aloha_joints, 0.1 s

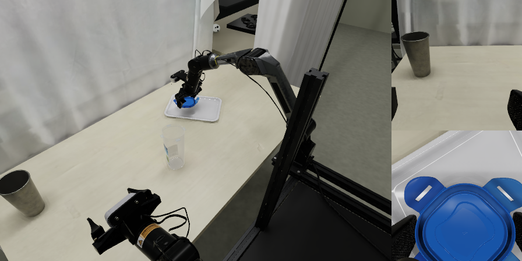R joints 3 132 -103 -1 46 1, 525 -254 53, 32 2 -95, 8 -100 0, 87. L joints -1 0 0 10 20 -8, 179 313 201, 97 7 -24, 6 -100 -5, 99. Camera -175 397 715, 52 -53 -67, -72 -70 0
[-0.012, 0.006, -0.005, 0.167, 0.342, -0.137, 1.00, 0.048, 2.311, -1.790, -0.010, 0.810, 0.009, 0.88]

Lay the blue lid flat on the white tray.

[-0.012, 0.006, -0.005, 0.167, 0.342, -0.137, 1.00, 0.043, 2.337, -1.778, -0.009, 0.746, 0.007, 0.65]
